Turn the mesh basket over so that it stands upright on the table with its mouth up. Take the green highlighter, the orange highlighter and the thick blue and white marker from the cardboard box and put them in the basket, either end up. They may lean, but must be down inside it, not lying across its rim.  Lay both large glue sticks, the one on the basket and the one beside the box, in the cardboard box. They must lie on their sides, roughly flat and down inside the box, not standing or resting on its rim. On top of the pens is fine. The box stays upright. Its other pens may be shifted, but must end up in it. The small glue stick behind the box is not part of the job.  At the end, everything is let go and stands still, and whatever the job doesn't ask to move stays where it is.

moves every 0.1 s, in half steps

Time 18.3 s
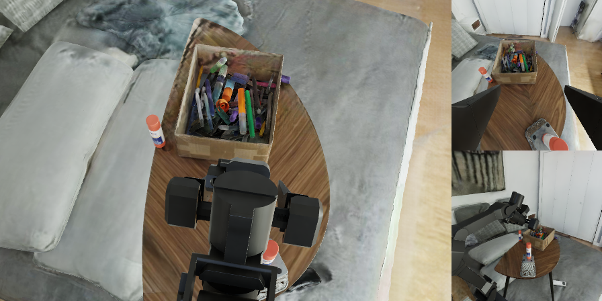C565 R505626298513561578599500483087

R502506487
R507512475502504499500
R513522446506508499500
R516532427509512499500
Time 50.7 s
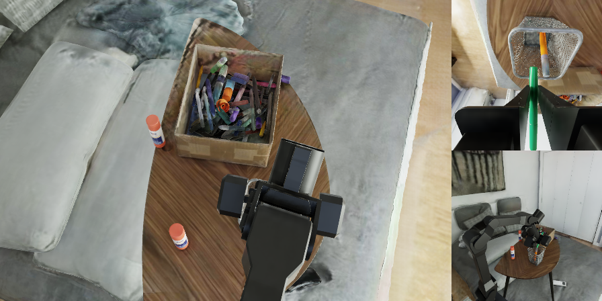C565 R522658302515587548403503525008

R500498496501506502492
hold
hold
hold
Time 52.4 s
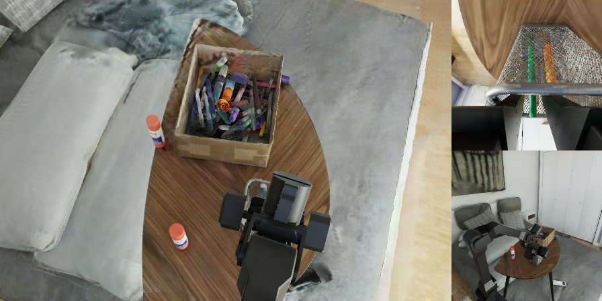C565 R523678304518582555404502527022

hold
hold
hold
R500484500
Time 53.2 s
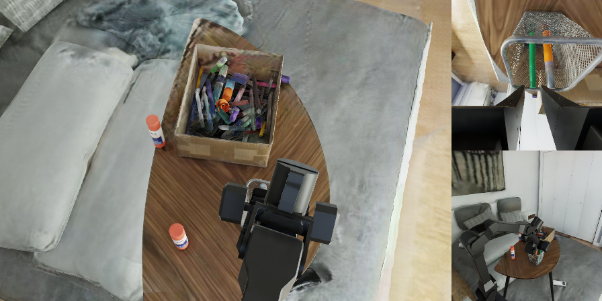C565 R523665305517582555403505523021

R488426535498456476500
R482452557499430459500
R478470570501414449500
R475484577501406442500
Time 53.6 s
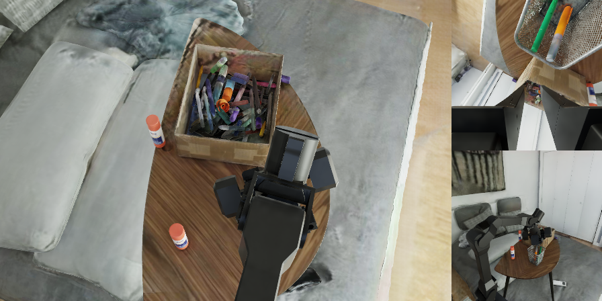C565 R519656316510578562409533474021

R472482580505404440500
R472484580507406436500
R472484580509408435500
R472488580512410433500
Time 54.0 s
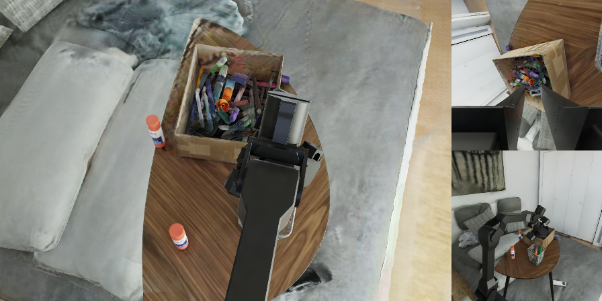C565 R514653333500572569464564432021

R473490582514412432500
R472504588517412428500
R469514591520414426500
R469528594523416427509
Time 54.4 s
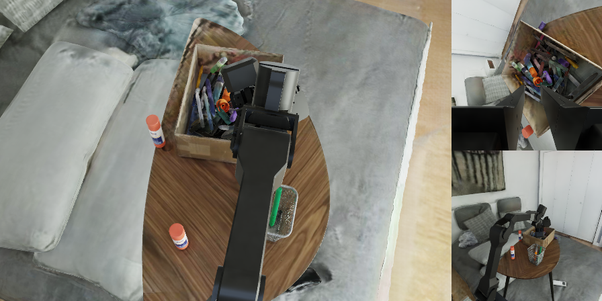C565 R508655350490566574540571442023

R468534597524416426509
R466534598528420424509
R468536597531422425500
R470532589529430430507
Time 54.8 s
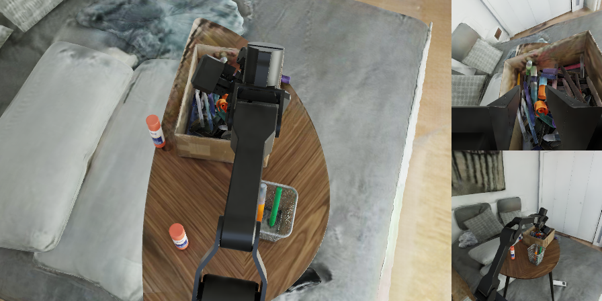C565 R501663369479560577591542492035

R472528580529438437505
R482520557523456455500
R487514537515472470500
R494506517506488487500
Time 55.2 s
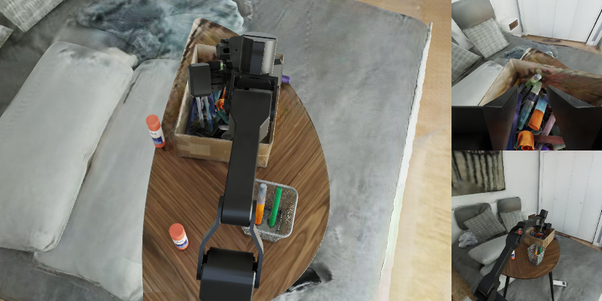C565 R498667379474556578596514522038

R497500506501496495500
hold
hold
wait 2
R499508503
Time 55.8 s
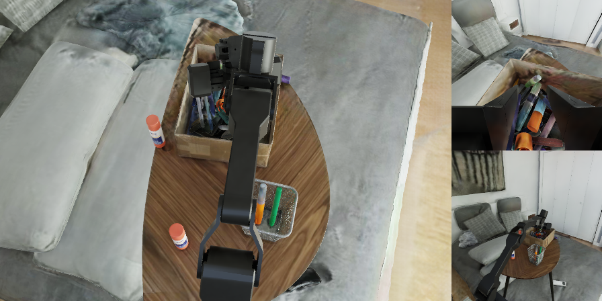C565 R498667380474556578596513523038

R498520504
R495540507497500499491
R492554509496500500491
R492558509496500500492
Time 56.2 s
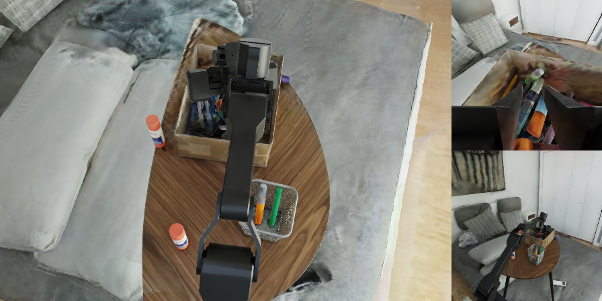C565 R497675381474558577596513523027

R495556507496500500500
R497544506
R499532503
R501518502499500498500
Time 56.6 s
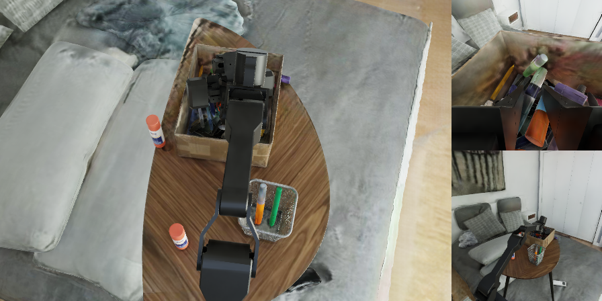C565 R496683382474559576596513523024

R500512500
R500506500
R500506500
R502504499500500500485
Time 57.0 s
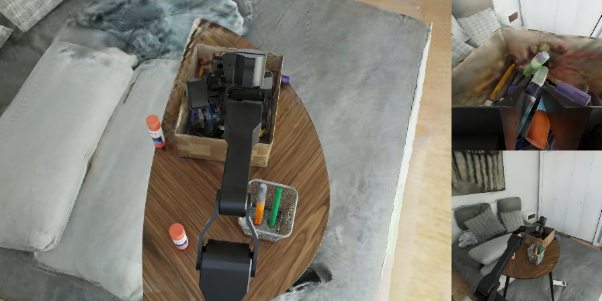C565 R496684382474559576596513523022

R502504499498500501485
R502502499498500501490
R506506499497500499495
R504504500499500498495
